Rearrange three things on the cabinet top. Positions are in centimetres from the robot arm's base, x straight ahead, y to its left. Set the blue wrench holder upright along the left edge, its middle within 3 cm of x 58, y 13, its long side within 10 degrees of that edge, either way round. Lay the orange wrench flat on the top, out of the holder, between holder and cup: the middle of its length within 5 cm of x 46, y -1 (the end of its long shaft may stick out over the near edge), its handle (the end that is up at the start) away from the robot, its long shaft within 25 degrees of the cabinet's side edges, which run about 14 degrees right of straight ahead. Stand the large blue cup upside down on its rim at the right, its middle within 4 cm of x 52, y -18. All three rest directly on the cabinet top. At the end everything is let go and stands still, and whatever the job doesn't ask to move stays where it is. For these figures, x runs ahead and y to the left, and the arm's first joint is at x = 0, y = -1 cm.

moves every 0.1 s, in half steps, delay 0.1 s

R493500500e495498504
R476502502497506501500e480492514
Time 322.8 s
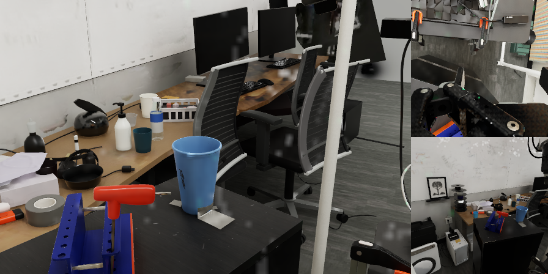C520 R527508356522595476463485408088e624432335

R448504506493512500500e456482530
R412508510487522502500e426472549
R377514514482532499500e391466568
R346526523479540496500e358466580
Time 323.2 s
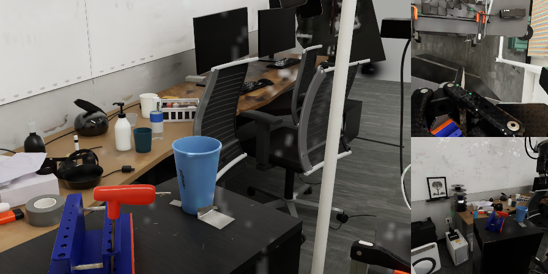C520 R521509357519594473459482411088e619431338

R320544534479548492500e324472585
R303568547482554487500e299486584
R296594559489560484500e280504577
R293620571496564479500e270526564
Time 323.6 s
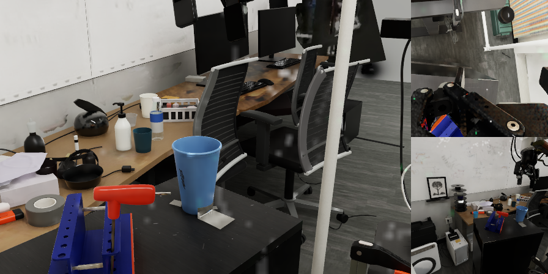C520 R498516362512591461439475424088e600427348

R298640579502566478500e267548549
R308654585507564476500e273568536
R326662591515562479500e286586518
R344662592521558480500e303598500
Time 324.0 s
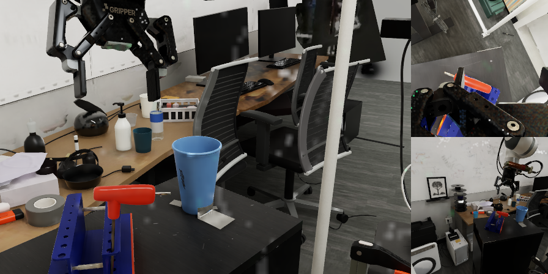C520 R472536373508590458417482448088e570432356

R361652587525552482500e327602489
R381636580527544486500e353602481
R399612570525536489500e380594479
R419586556523528493500e409578480
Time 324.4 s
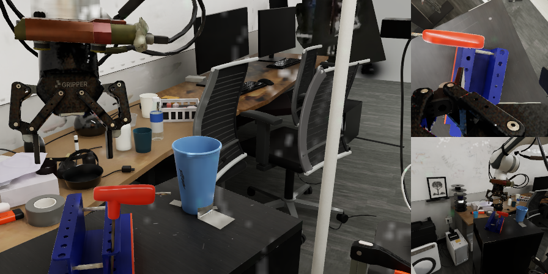C520 R455560386506594467405495469088e547444356

R441554539516520496500e438558483
R459524525510512499500e465534488
R473502514504508500500
R481492507502506501500
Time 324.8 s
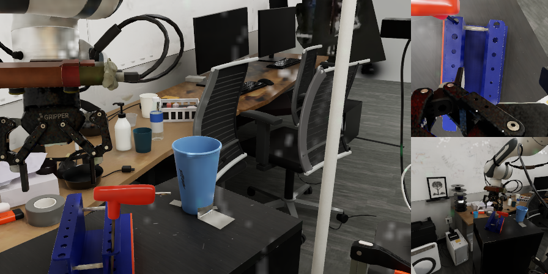C520 R448571391507596474403500476088e537453354

R486488503
R490490501
R491492499
R494494499
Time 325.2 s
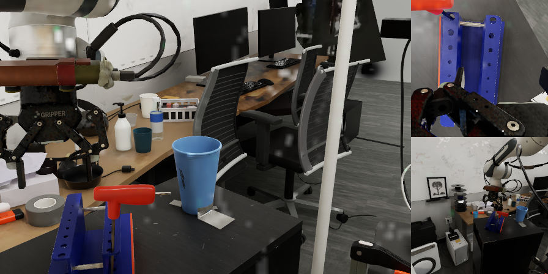C520 R447570392506597475403500477088e536454353

R497498498
hold
hold
hold
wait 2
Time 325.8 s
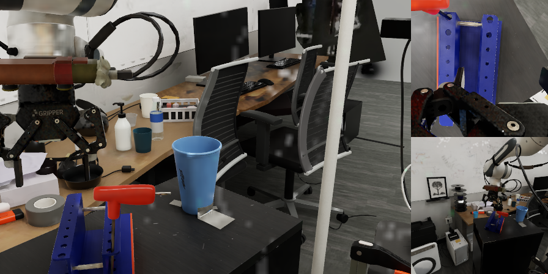C520 R446569392505597475402500478088e536454353

hold
hold
hold
hold
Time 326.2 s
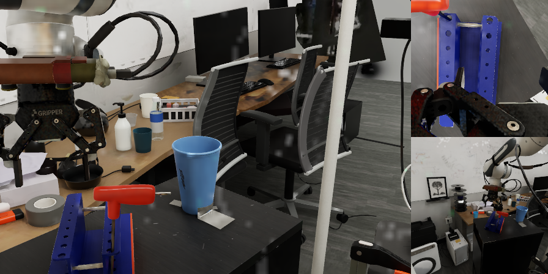C520 R446569392506596474402500478088e536454353

R505522515500504500466
R510544530500506500466
R512570535502506501469
R512590535502506501478
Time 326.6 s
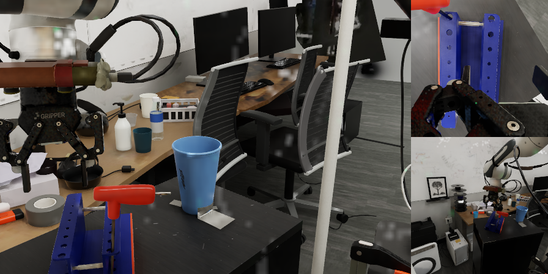C520 R447572393506596474402501480071e535455353

R505588526502502504488
R500580516
R496562507501496505500
R493544503499496506500
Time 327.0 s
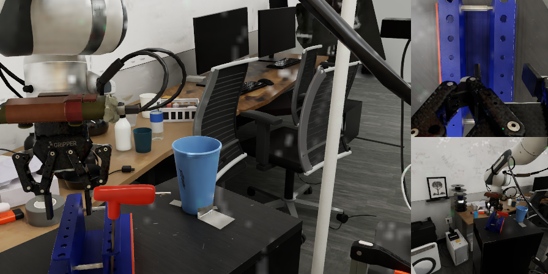C520 R449584397507597475401503484054e531460354

R491534504499496506500
R490528505499496506500
R490520505500496507500
R490514505500496507500
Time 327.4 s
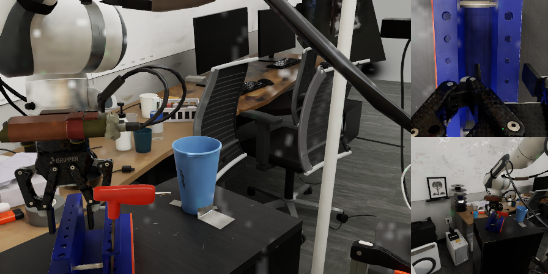C520 R449589396508596475401503484054e529463354

R491508504499496509460
R491504504498496508460
R492504505499496506460
R492504505499496506460
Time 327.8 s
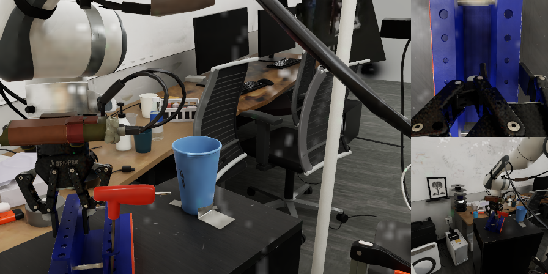C520 R449590396507597475401503484037e528464354

R493504503499496506468
R496504502499496506474
R496504502499496506474
R496506502499496506474
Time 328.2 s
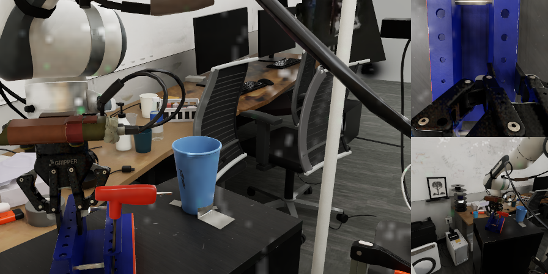C520 R448590397507597475401503484026e528464355

R496504502499496506490
R496504502499496506490
R496504502499496506490
R496504502499496506490
R496494502499496506490
R496482502499496506490
R496466502500496504490
R496450502
R496450502
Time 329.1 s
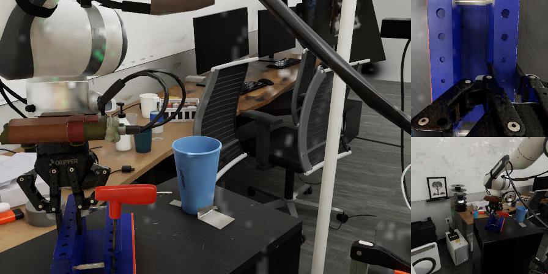C520 R448590397506596474401502483026e529464355

R499450502
R503456502
R506460501
R508464502
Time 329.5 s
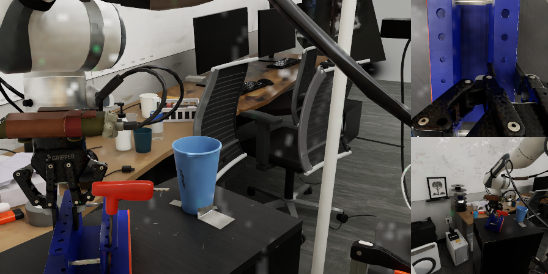C520 R447588397505597474401501483026e529463355

R509464501
R508468498
R509472496
R510476495
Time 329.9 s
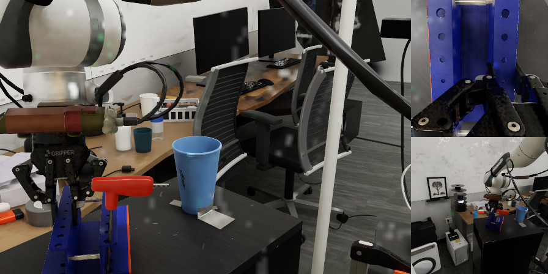C520 R447586397505597475402500482026e530462355

R512478496
R512478496
R510480495
R511482493
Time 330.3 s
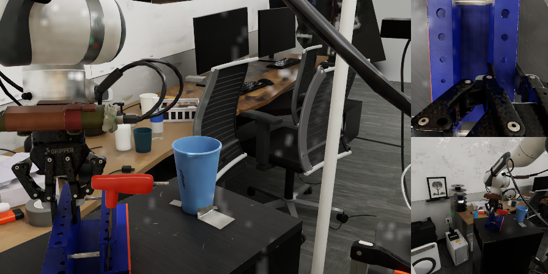C520 R446585398504597475402500482026e530462355

R513484494
R513484494
R513484494
R513484494
R511486493
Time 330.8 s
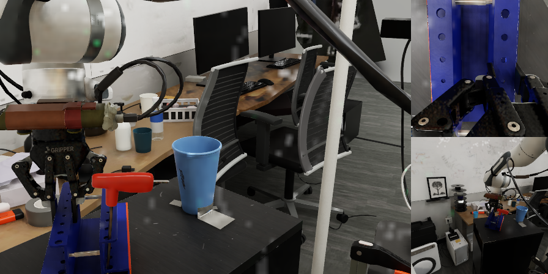C520 R447585398505597475402500482026e530462355

R508490495
R505494496
hold
hold
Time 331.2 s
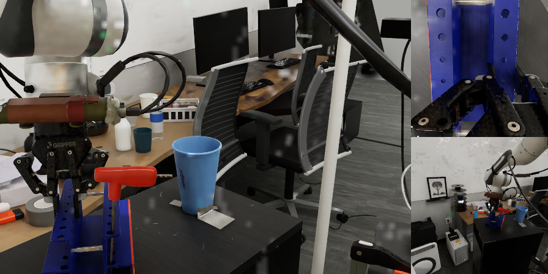C520 R448583397505597474402500481026e531460355

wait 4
R499502483500486500490
R497502466500472500490
R497500451500458500490
R495500443499448502490
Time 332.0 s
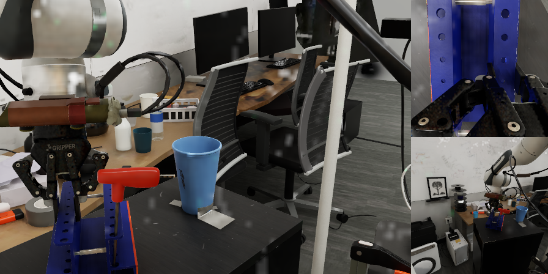C520 R448583395507597475403501475026e531460355

R493498442499444502490
R495498443501444503490
R494498445501444503490
R494498448502442501490
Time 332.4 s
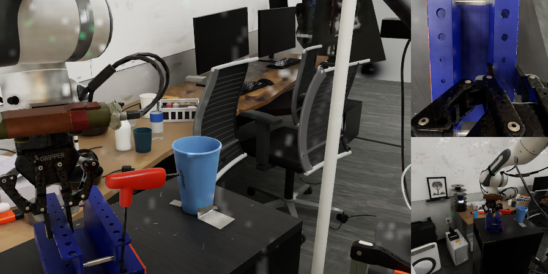C520 R448583385513596477413500451026e531459352

R496500465500458500490
R497506470500462500490
R496510476500466500490
R495510485500472500490
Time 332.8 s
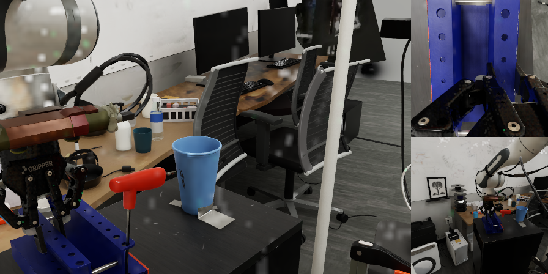C520 R448584378518597481425500434026e531459350

R493516489500478500490
R492522493500484500490
R493526496500486500490
R493530500502490501490
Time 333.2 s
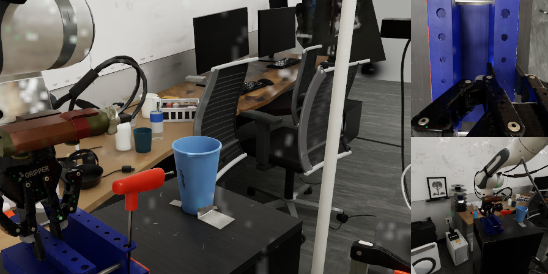C520 R448584376519596482432500427026e531459349

R493536503502492501490
R492538505502494501490
R491538506502494501490
R489532507503494502490
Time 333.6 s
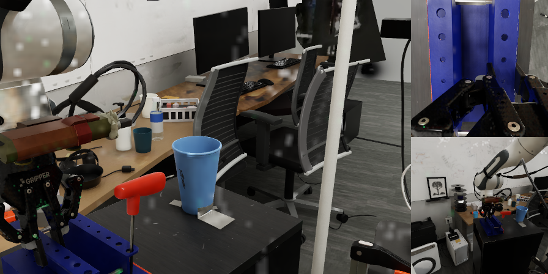C520 R449586375520596481433500426026e531460349

R486528508
R483522509502496504528
R483520509502496504528
R483520509502496504528
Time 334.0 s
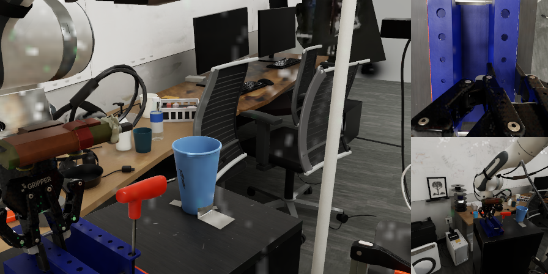C520 R449587375521596482434500425029e530460349

R485522510502496504521
R488524509503496502512
R489524510
R489524510
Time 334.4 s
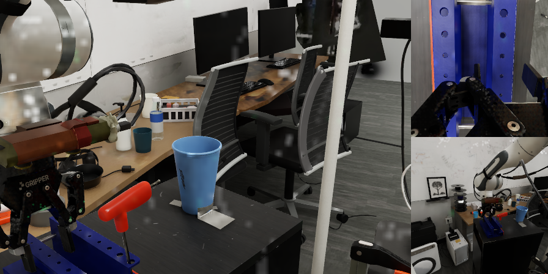C520 R449587375520596482434500425054e530460349

R489524510
R489524510
R490524508
R491522506
R494516506
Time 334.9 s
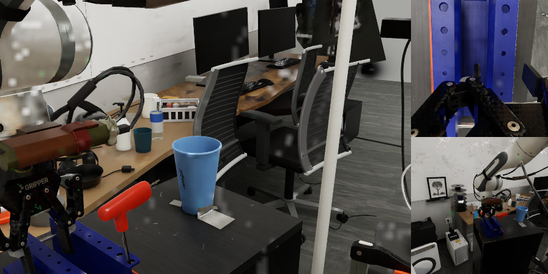C520 R448588375520596483435500424054e530461349

R496508502
hold
R497496501
R498494499
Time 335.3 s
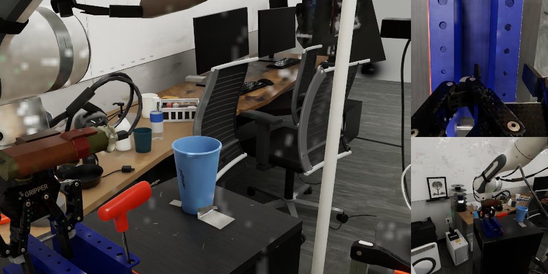C520 R447590376520597484435501424054e529463348

R498496499
R499496497
hold
hold
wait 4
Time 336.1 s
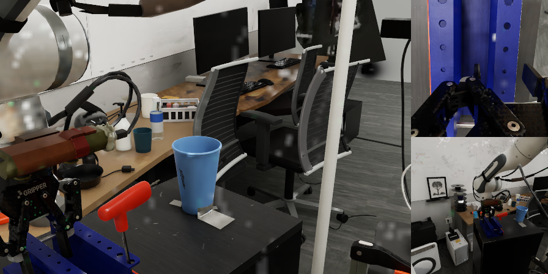C520 R447590376520597484436501424054e529463348

hold
hold
hold
hold
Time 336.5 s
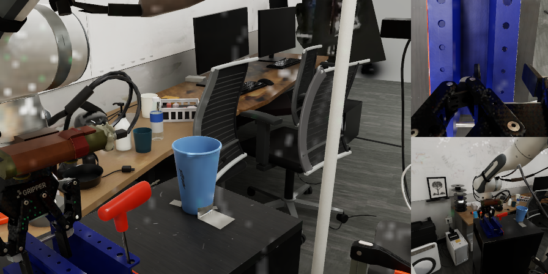C520 R447590376520597484435501424054e529463348

R503468499501502503500
R503438499503502507500
R504396498507502511500
R510364495510504515500
R532348489515506521500
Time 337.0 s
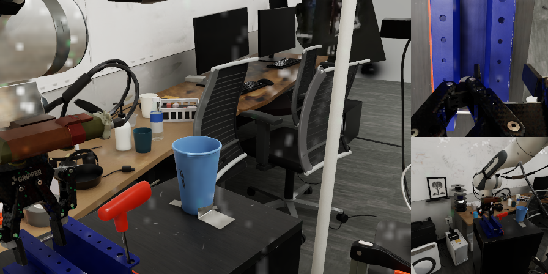C520 R445583377516598486435500424054e532459347

R550344486520508524500
R577366481525508532500
R596388472528508535500
R614420466527508537500
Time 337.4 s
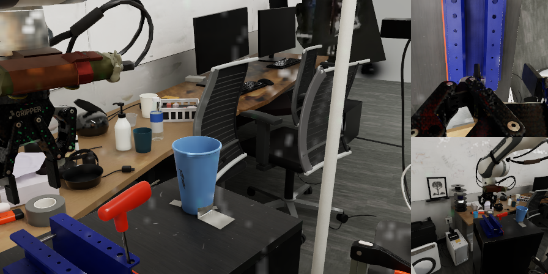C520 R446562378504600497433500425054e546445344

R625442459525508541500
R630460455524506542500
R631468450522504544500
R626476446520504545500
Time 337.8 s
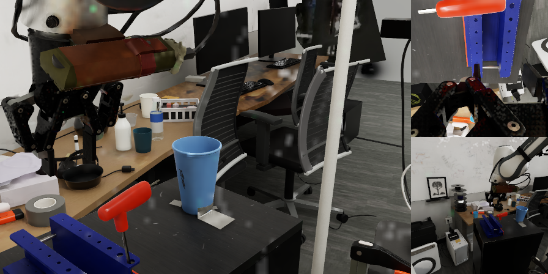C520 R459554378487598517430503428054e568432348

R614480443515502544500
R586482451508502537500
R556482461501500526500
R547488468506502525500
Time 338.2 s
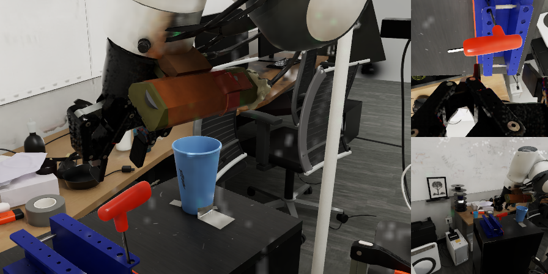C520 R473553373471591528429499429054e586428355

R543492472511502528500
R545500471514502527500
R544508470511502525500
R536508475510502522500
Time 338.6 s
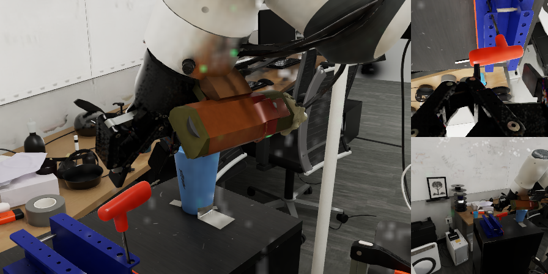C520 R479554370462586534429496430054e591427356

R527504479506500520500
R522502483507500516500
R520500486507500516500
R518500490508502514500
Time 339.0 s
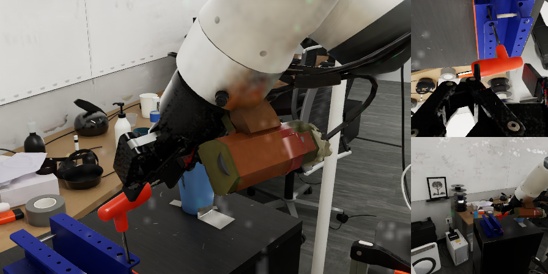C520 R482557367455581538429493430054e592427355

R518502490508502514500
R517502491507502511500
R514498492506500509500
R510494495505500508500
